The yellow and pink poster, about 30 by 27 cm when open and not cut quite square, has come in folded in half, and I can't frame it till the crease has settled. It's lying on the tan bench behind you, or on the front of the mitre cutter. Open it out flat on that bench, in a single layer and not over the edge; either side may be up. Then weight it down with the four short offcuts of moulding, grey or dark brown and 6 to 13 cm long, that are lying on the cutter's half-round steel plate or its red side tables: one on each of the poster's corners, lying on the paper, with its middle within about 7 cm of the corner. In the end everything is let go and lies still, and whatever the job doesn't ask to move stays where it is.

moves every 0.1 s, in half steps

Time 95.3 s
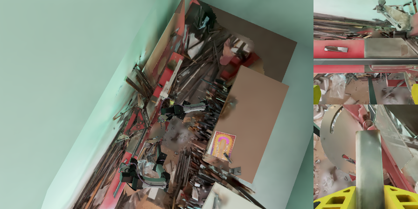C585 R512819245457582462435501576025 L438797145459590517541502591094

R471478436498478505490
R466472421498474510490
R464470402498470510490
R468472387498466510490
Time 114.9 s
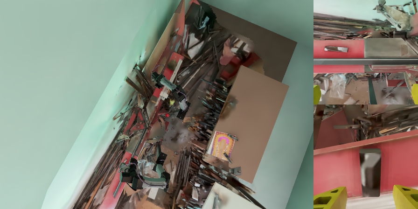C585 R506866338499600500555500584046 L438797145459590517541502591094

R503536501
R505532497
R507530497
R507528497
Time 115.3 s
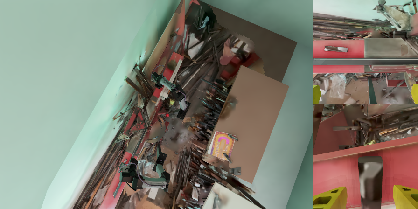C585 R506869338499600501555500584046 L438797145459590517541502591094

R507528497
R509528496
R510522493
R510516493
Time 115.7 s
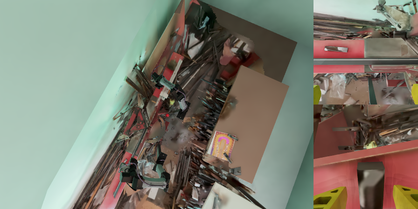C585 R506872339499600501555500584046 L438797145459590517541502591094

R508512494
R510510493
R510510493
R510510493
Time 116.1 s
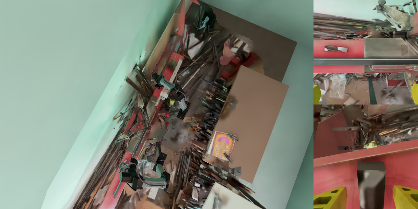C585 R506873338499600501555500584046 L438797145459590517541502591094

R507506497
R505502497
hold
hold
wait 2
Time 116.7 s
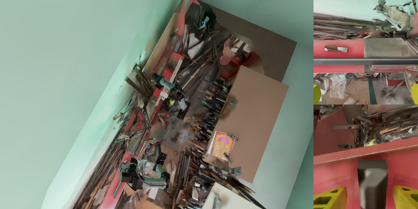C585 R507873338500600500555500584046 L438797145459590517541502591094

R501498502500500500460
R500498500500500500460
R500498500500500500475
R500498500500500500478
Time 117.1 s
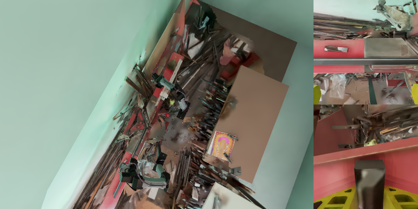C585 R507873338500600500555500584023 L438797145459590517541502591094

R500498500500500500478
R500498500500500500478
R500480500
R500462500
R499418494504494505490
R496376491510488513490
R493342481515482519490
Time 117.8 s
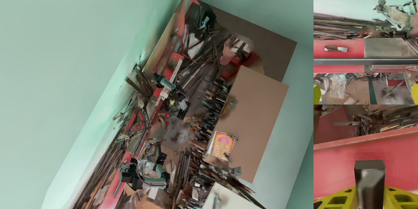C585 R508865336499600500553500585023 L438797145459590517541502591094

R491328471517480523490
R492336453514478522490
R496350438513476518490
R500362428510476517490
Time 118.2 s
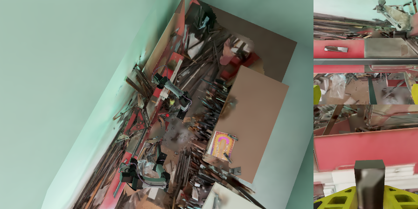C585 R507842330488599508543498590023 L438797145459590517541502591094

R502364422511478519490
R502364418512478521490
R502366413514480520490
R501370407514480520490
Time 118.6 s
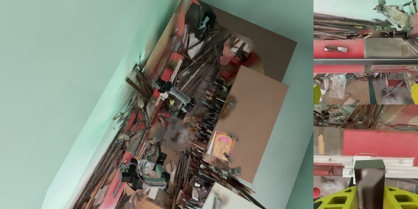C585 R507822317478597512532496595023 L438797145459590517541502591094

R502376404514480520490
R508382402511484519490
R510386401511486519490
R511420433508494514490
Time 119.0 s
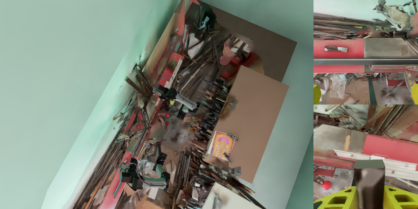C585 R506805300467593513518493598023 L438797145459590517541502591094

R512454468506502508490
R512480497503508503490
R505486506503508503490
R501484506504506505490
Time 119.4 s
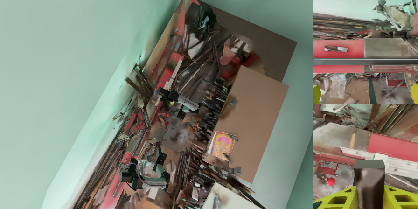C585 R507803297467594513518493598023 L438797145459590517541502591094

R499484507505506506490
R498484505505506506490
R498488505503504505490
R497488503503502505490
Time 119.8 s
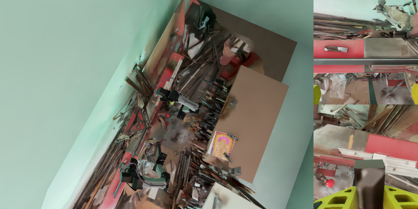C585 R507802298467593515521492598023 L438797145459590517541502591094

R498490501
R497494499
hold
hold
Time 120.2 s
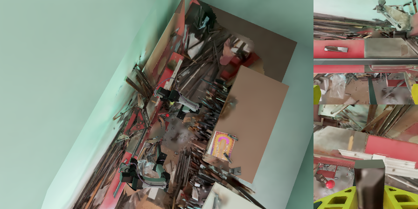C585 R508801298465593515521492597023 L438797145459590517541502591094

hold
hold
R497502499
R492502493500496500490
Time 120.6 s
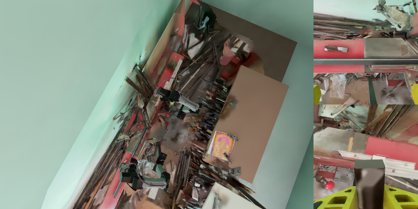C585 R507801298465592516521491597023 L438797145459590517541502591094

R484504483499492498490
R474508472499486498490
R464512459498480496490
R454518448497476495490
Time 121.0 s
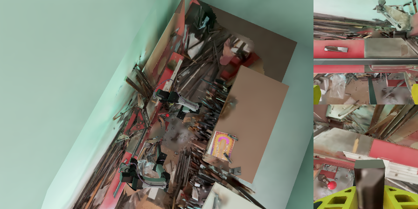C585 R504801293463592513513491599023 L438797145459590517541502591094

R445522437497472493490
R441524424497470493490
R439526411497466493490
R443528394497462493490
